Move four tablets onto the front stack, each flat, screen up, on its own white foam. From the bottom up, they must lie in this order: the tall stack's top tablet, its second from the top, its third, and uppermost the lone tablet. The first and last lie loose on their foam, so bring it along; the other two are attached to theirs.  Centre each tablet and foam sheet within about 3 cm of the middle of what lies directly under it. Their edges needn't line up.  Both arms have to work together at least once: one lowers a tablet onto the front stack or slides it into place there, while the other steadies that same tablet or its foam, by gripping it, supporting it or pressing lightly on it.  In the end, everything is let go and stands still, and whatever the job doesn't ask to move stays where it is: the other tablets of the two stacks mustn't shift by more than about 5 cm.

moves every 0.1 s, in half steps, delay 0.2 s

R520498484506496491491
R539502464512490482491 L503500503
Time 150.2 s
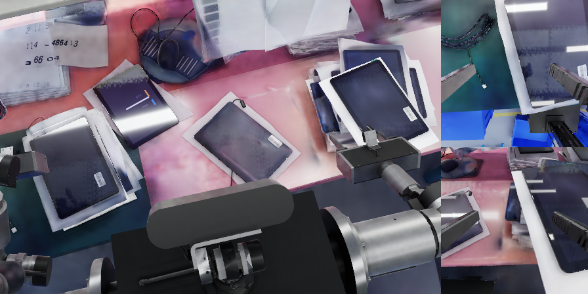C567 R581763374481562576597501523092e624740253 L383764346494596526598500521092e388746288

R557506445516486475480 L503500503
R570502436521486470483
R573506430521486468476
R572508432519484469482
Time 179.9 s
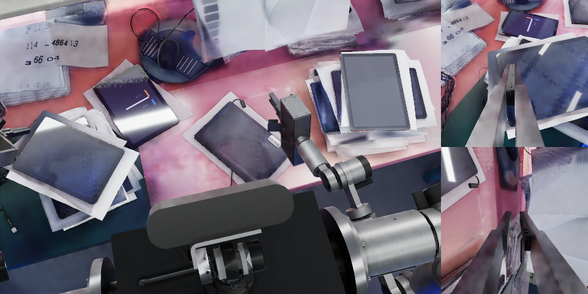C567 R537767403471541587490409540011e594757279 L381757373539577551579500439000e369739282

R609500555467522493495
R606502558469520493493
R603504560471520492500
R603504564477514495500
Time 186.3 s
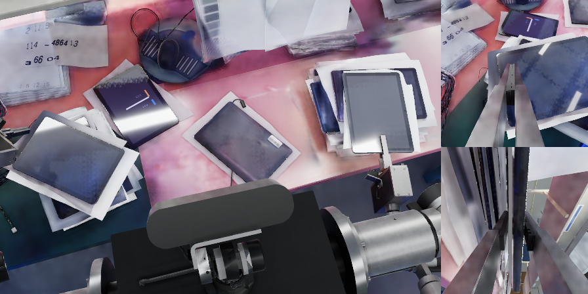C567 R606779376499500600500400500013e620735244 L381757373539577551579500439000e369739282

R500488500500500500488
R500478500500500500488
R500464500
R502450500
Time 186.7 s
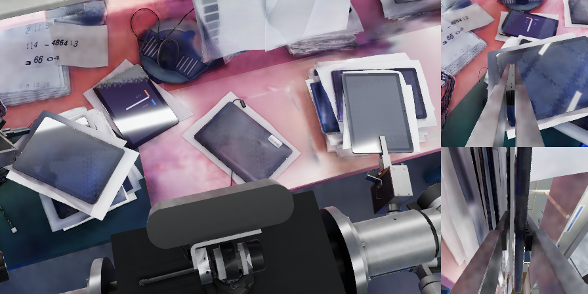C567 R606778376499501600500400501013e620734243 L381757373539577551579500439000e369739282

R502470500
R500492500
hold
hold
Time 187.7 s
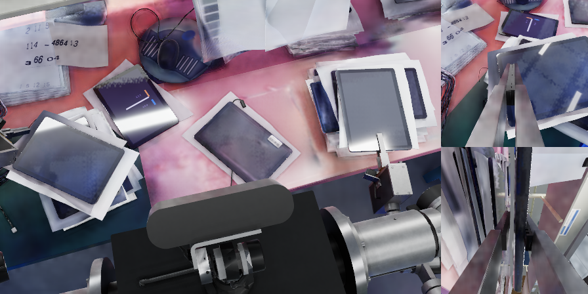C567 R597769373493501600500400501013e620730238 L381757373539577551579500439000e369739282

R385472462500480500490
R381474465500478500490
R378478467500478500490
R377482471500478500490e478510497
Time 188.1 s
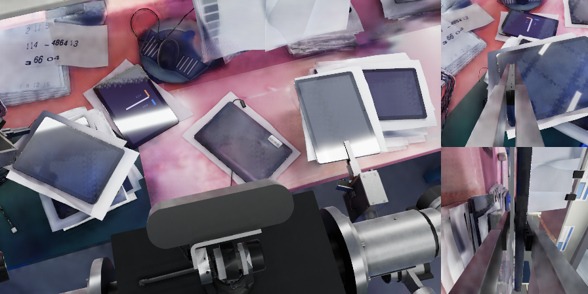C567 R574764366479501598500400501013e619728235 L381757373539577551579500439000e369739282

R376486476500476500490
R375492480500476500490
R373494482500476500490
R374496486500476500490
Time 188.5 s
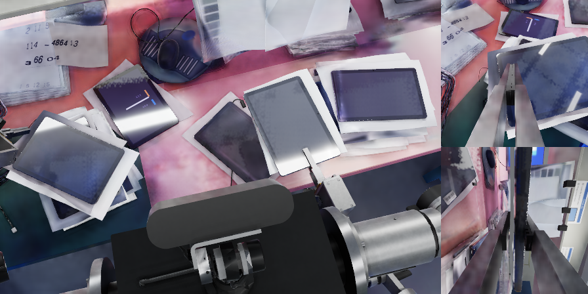C567 R548761360462502593500400502013e616730236 L381757373539577551579500439000e369739282

R374498486500476500490
R374498486500476500490
R374496488500476500490
R372494488500476500490
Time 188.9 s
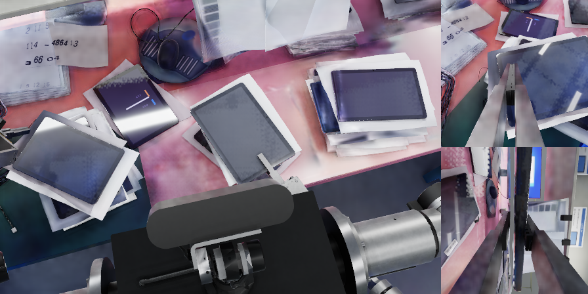C567 R520761356446503584499400502013e611739243 L381757373539577551579500439000e369739282

R374496486500476500490
R374496486500476500490
R374496488500476500490
R373494490500476500490
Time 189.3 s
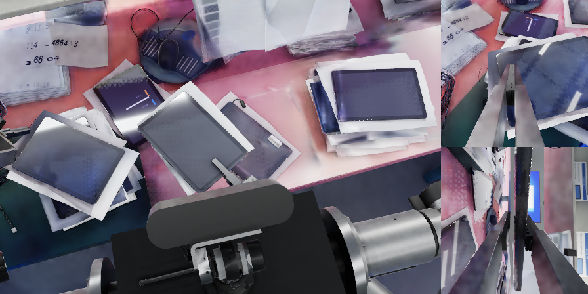C567 R492761353432504573498400503013e603749255 L381757373539577551579500439000e369739282

R373494490500476500490
R372496494498478498490
R370496502498480498490 L502500500
R373494509499482496490
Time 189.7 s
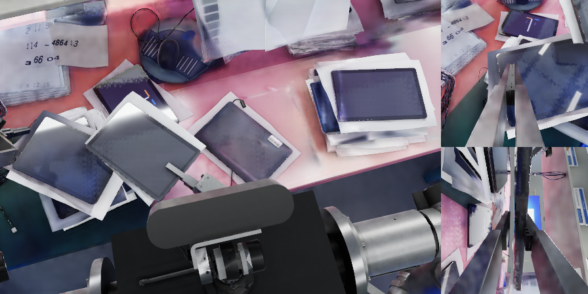C567 R461762351418506558495400503013e589756275 L381757373539577551579500439000e369739282

R374496513497484493490 L502500502
R378494516495486495490
R383494517497486495490 L502500500
R409492513499488496490 L502512500
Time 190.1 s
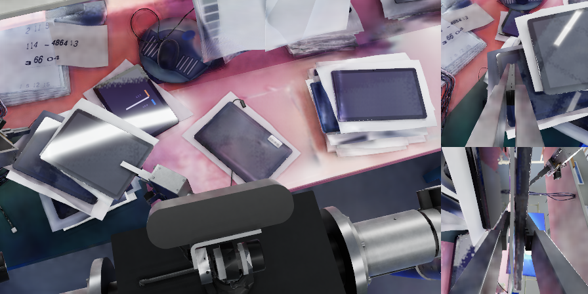C567 R437763353413511548491401505013e573756291 L381757373539577551579500439000e369739282

R435490508498492498490 L500522500
R466494505 L500514500
R490494500e495496515
Re502500511
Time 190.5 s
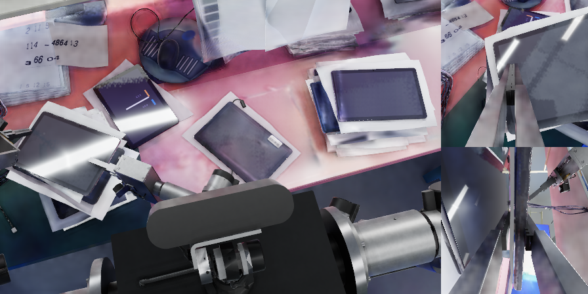C567 R420762355410514541487401506013e560751304 L381760373539577551579500439000e369740281

hold
hold
hold
hold
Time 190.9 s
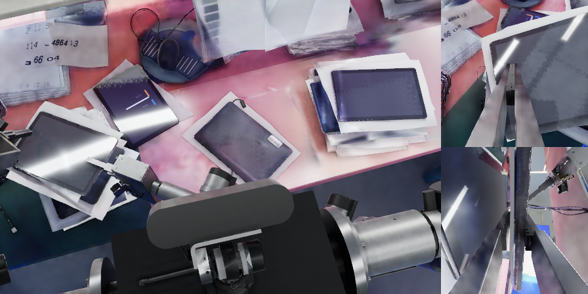C567 R419762355410514541487401506013e559751306 L381760373539577551579500439000e369740281

hold
R500506500499500496490 L500522500
R498512498497500493490 L500544500
R498512498497500493490 L500546498
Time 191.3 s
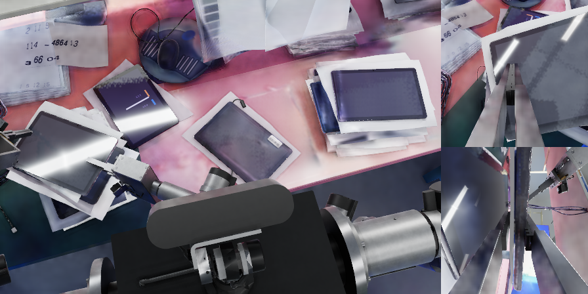C567 R419763355410515541487401507013e559751306 L381760374539577551580500439000e370740280

R498510500 L500542498
R500512502 L502530500
R502516500503500505490 L502518500
R504520499504500509490 L500510500
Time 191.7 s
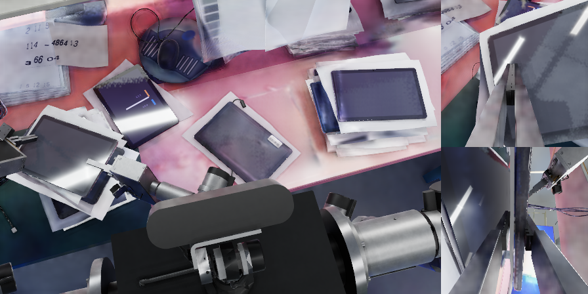C567 R419765355411518541483402508013e559751306 L381769374539577551579500439000e372743277

R505522497504500509490 L500506500
R503520497504500509490 L500506498
R502518498504500509490 L498504498
R500514498503500505508
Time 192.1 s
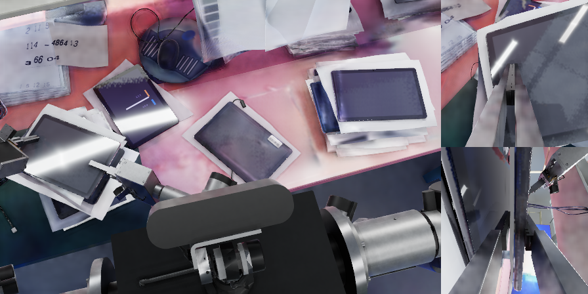C567 R420769355410511542490401505013e559751305 L382771374539576552580500439000e373744277

R500510498502500502500 L498504500
R502506498500500502514
R502502498500500500511 L500504500
R507502497
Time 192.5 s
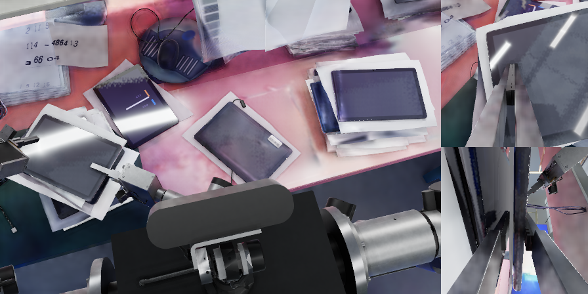C567 R420771354409507542494400503020e559751303 L382771374539576552580500439000e373744276

R511504496
R523504491
R534504485
R541504482
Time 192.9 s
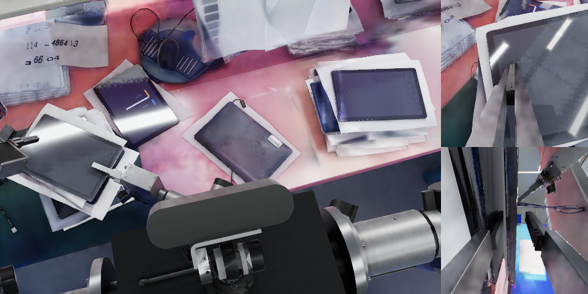C567 R422770354409506542494400503025e561752302 L382771374539576552580500440000e373744276

R546506479
R543506481
R536506484
R530500486 L500490500
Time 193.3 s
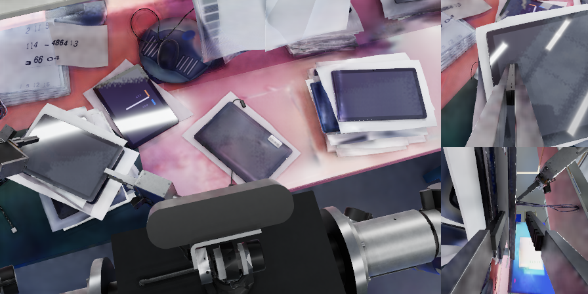C567 R430770350409506542494400503025e569755299 L381771374539576552580500440000e373744276

R527498490 L500482500
R515500495 L500488500
R504504499 L500496500
R502504498
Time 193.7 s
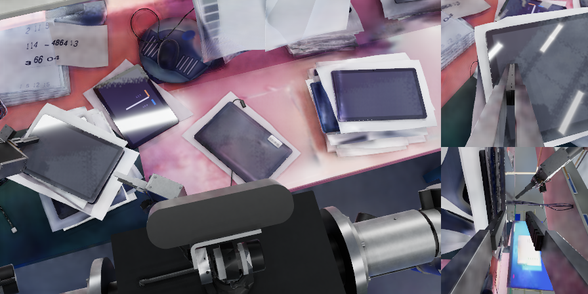C567 R436768347409506542495400502025e576757297 L382770374539577551580500439000e373744277

hold
hold
hold
hold
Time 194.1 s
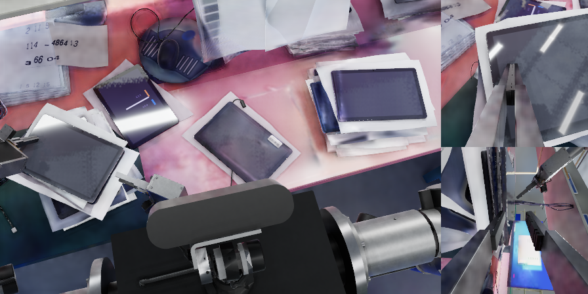C567 R436769347409506542494400502025e578758297 L382770374539577551580500439000e372743277

R526496510496502499494 L500482500
R551492518492504498494 L500464500
R567502541486508497492 L500448502
R576512562480512496493 L500436502
R577522577473518494492 L500444502
R573530586467522493494 L500456502
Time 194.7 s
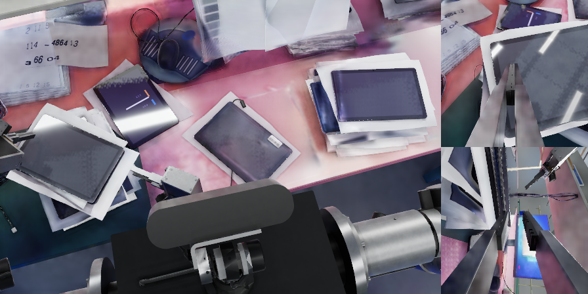C567 R448769353411511545493401511017e585759298 L382762374539577551580499439000e370741280

R574534592465522492495 L500476500
R577536597463522490500 L500494500
R576536599463524490500
R573534596465524492500
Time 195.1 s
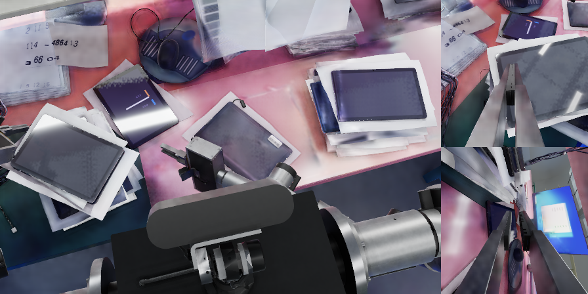C567 R464776372421530553490408537009e591758301 L382754374539577551580500439000e368738283

R567538593465522492492e498490555
R562538590465522492492e490486561
R556536588465522492500
R549538585465522492500
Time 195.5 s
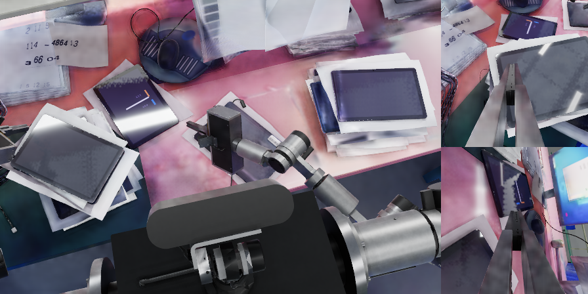C567 R480784393433550555494422563000e590757311 L382754374539577551580500439000e368738283

R543538583465522490500
R539540581465522492500
R531530564471520493500
R525526553477516495500
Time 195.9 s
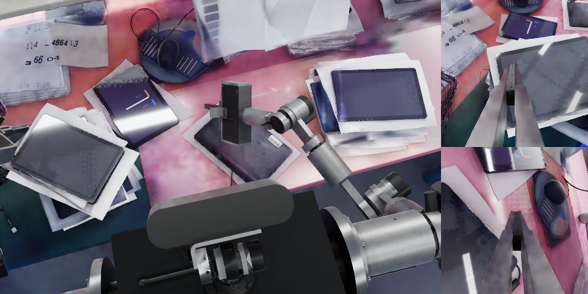C567 R491794411446568549502442582000e584752324 L382754374539577551580500439000e368738283

R512512527488508497500
R503498507
hold
hold
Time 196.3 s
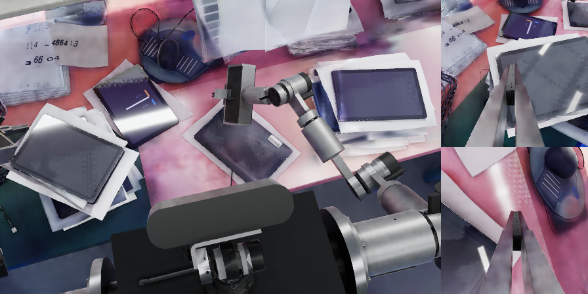C567 R495798421453576544509454588000e579746333 L382754374539577551580500439000e368738283

hold
R500520500
R502540498
R501536496
R500524498
R500516498
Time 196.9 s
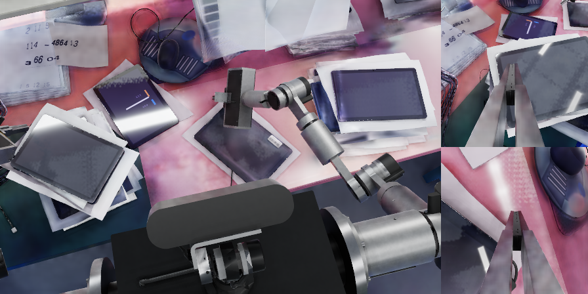C567 R495804420453576545509454588000e579747333 L382754374539577551580500439000e368738283

R501512496
R511506478
R500500500500500500500
R500500500
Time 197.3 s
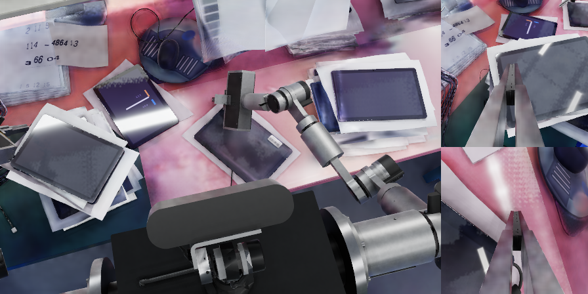C567 R496804419452575545509453588000e579747332 L382754374539577551580500439000e368738283

R500502498
R493504511
R487512520
R489508514
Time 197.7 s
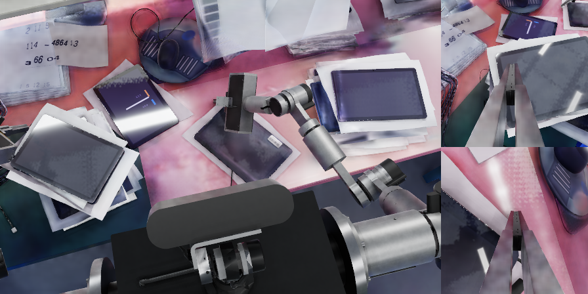C567 R496804420452575546510453588000e580748331 L382754374539577551580500439000e368738283

R487500511
R494500507
R495510503e490492508
R497498503
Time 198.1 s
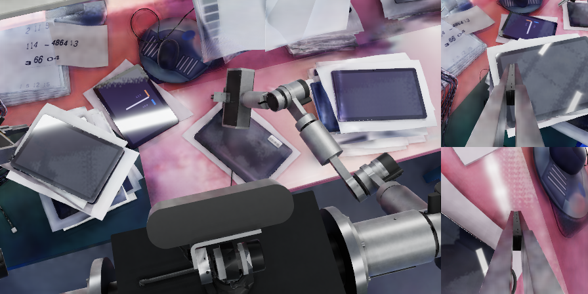C567 R494804423452575546510453587000e578746333 L382754374539577551580500439000e368738283

hold
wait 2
R504496491498498498500
R508490481497496497500
R505496489
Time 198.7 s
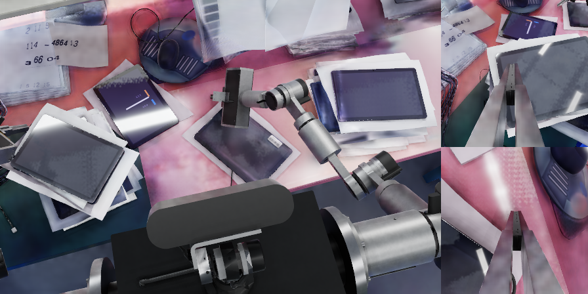C567 R494805423452575545509453588000e577746334 L382754374539577551580500439000e368738283

R502500498
hold
hold
hold
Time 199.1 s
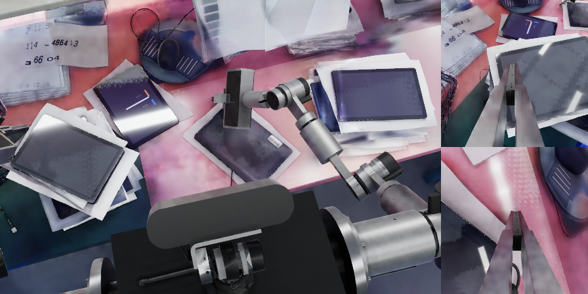C567 R495804421453577543507454589000e578746333 L382754374539577551580500439000e368738283

hold
R500504498
R501510496
R503510495
R503506495
R507504489
R510502482
R516502473
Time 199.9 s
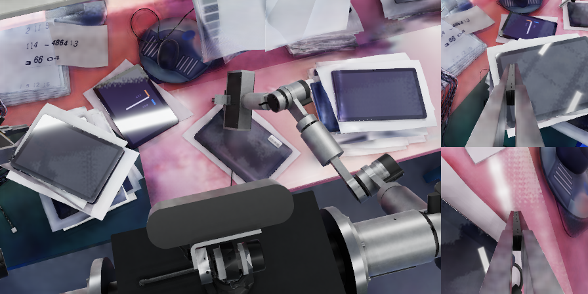C567 R495805420452576544508454588000e579747332 L382754374539577551580500439000e368738283

R522502464
R529504453
R533506444
R533506442
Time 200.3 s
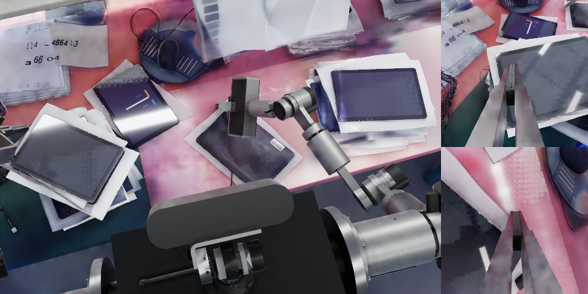C567 R498804414452575544508453588000e584750327 L382754374539577551580500439000e368738283

R535506442
R535508442
R535506442
R533508446
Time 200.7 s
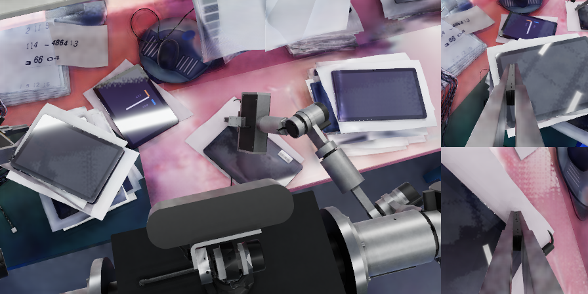C567 R505804402451575545508453588000e592755317 L382754374539577551580500439000e368738283

R529510451
R519482469498500498514
R511454486498500498507
R529456461510490502500
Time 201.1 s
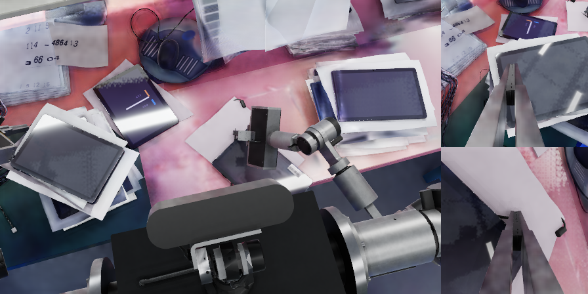C567 R512803391452576544507454588005e601757307 L382754374539577551580500439000e368738283

R550468431521480505500
R568488408526474504500
R571492401528472504500
R574496398528472504500
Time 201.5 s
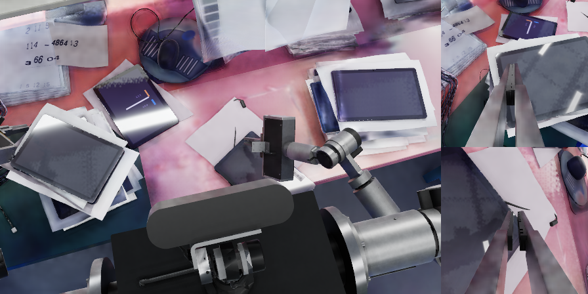C567 R519796381446570547499444583005e613755299 L382754374539577551580500439000e368738283

R576496398528472504500
R578500409530478503506
R572500416532482505506
R565502428536490506507
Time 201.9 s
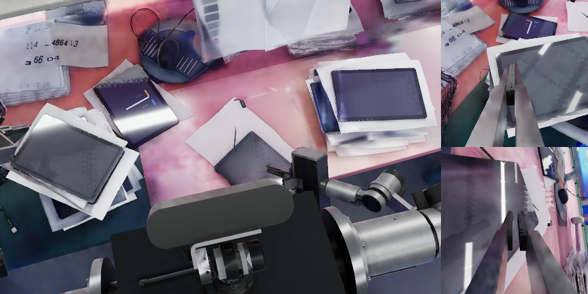C567 R534794360434557548485427566007e643740283 L382754374539577551580500439000e368738283

R562502442539498507500
R558502443539500509505
R557502445541502509500
R557504445541502509505
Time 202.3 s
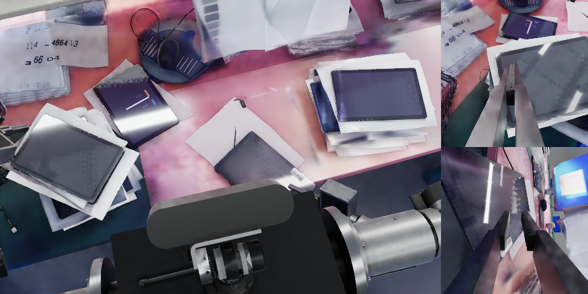C567 R547793345428538558487410542016e657725275 L382754374539577551580500439000e368738283

R556502443539500509500
R543520454535500510507
R532536468532500511505
R509548488520500511505
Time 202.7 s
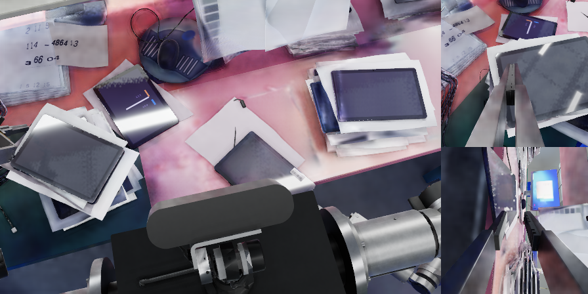C567 R561796332427512567494401511025e652727268 L382754374539577551580500439000e368738283

R491554502510500510500
R493530505505500505500
R497508503
hold
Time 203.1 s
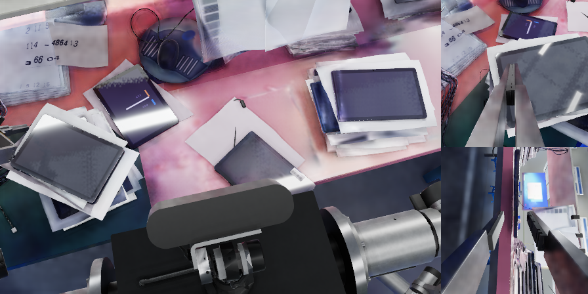C567 R563805331427500568499400500029e642738268 L382754374539577551580500439000e368738283

hold
hold
R482498498492500490488
R462496496482502482488
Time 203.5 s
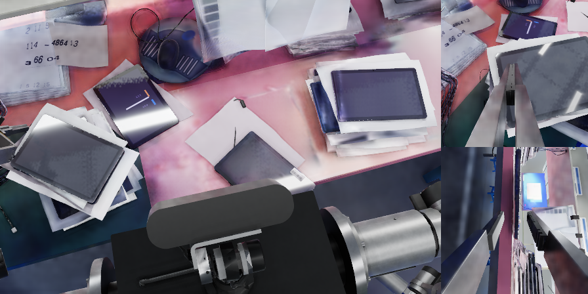C567 R562805331426500568500400500029e642738268 L382754374539577551580500439000e368738283

R455494492477502476483
R451492491477502474487
R462496506485502484489
R471498520493500496495
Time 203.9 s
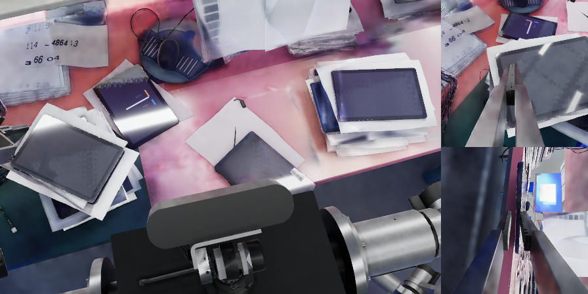C567 R553804330429519567485402513008e647732265 L382754374539577551580500439000e368738283

R475498531
R475498538
R470500544
R466500550
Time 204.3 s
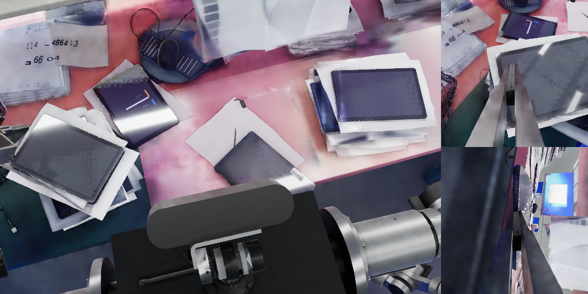C567 R547804334430527566480404518000e647732264 L382754374539577551580500439000e368738283

R466498552
R466498552
R469500546
R473498539
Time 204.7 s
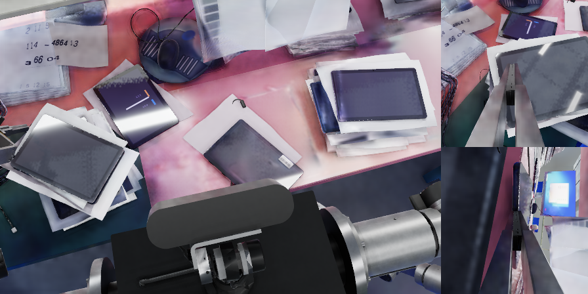C567 R539804346430527566480404518000e643737270 L382754374539577551580500439000e368738283

R485498521
R497500505
hold
hold
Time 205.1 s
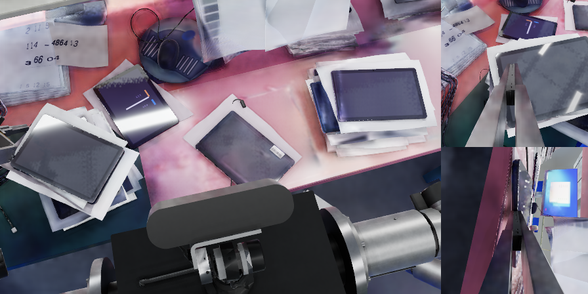C567 R536804351430526566481404518000e641740272 L382754374539577551580500439000e368738283

R502474498489510504500
R505450495478520507500
R500450502470524508500
R493456515467524509500
R473472537467526511500
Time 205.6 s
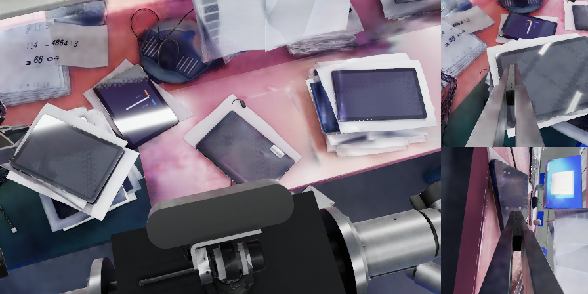C567 R536797352436532570486406530000e637739264 L382754374539577551580500439000e368738283

R457490562467526509500
R449498573467526511500
R446500578467528511500
R443500580467528511500
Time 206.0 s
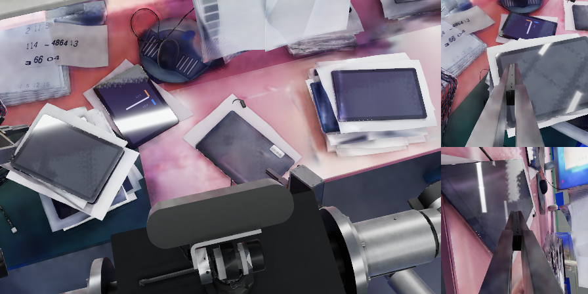C567 R530793362447546571500416555000e614743252 L382754374539577551580500439000e368738283

R443500582467526511500e319512558
R442498583469526511500e335498578
R445498582469526510500
R443498582469526511500
